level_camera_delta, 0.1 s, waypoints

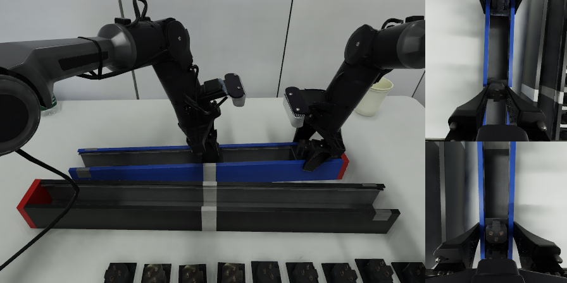R 182 388 422, -28 96 -3, -6 1 100, 62. L -3 367 415, 32 95 0, 5 -1 -100, 32. Camera 435, 0 65 76, 100 0 0

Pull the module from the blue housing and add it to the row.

R499502500501501501489 L438501494500500500489
